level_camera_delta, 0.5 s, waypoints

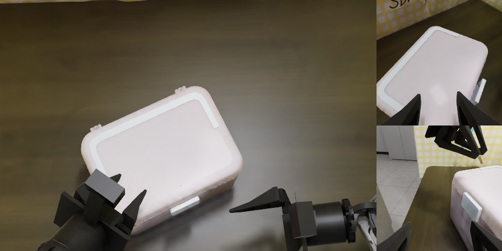R 74 876 95, -98 17 -10, -10 0 99, 64. L -84 835 152, 48 54 69, 82 -1 -57, 40. Camera 1048, 0 96 28, 100 0 0

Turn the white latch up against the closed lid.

done
